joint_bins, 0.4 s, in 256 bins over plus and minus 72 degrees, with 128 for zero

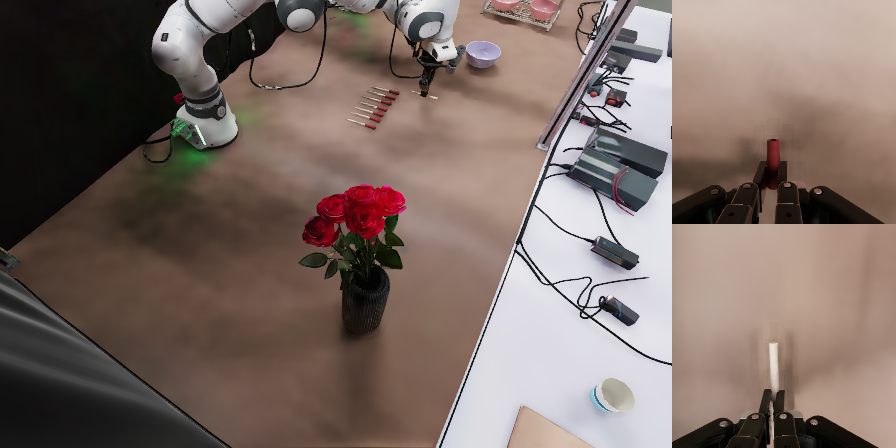R joints 29 57 23 -70 -23 124 52, 531 10 37, 1 1 -100, 7 -100 -1, 5. L joints -27 17 -10 -137 4 154 -140, 402 229 38, -1 -1 -100, 98 18 -1, 12. Camera 847 -1140 869, -29 48 -83, 86 51 0

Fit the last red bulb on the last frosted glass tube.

131 106 126 101 109 145 133 0 139 128 121 147 108 92 183 0
